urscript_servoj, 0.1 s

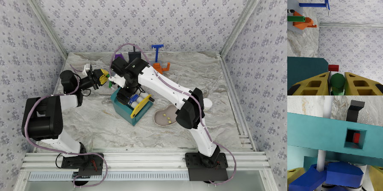R joints 52 127 129 -77 -2 -8, 292 79 174, 12 22 -97, 87 -50 0, 76. L joints 5 96 39 55 66 -90, 391 193 211, 51 -86 -3, 5 -1 100, 15. Camera -112 -3 855, 50 1 -86, 0 -100 -1
servoj([0.9144, 2.2114, 2.2469, -1.3508, -0.0330, -0.1372]) # right
rq_move(47) # right
servoj([0.0808, 1.6815, 0.6892, 0.9516, 1.1454, -1.5678]) # left
rq_move(215) # left

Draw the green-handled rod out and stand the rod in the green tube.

servoj([0.9126, 2.2091, 2.2343, -1.3364, -0.0483, -0.1435]) # right
rq_move(51) # right
servoj([0.0864, 1.6917, 0.6961, 0.9542, 1.1503, -1.5648]) # left
rq_move(255) # left
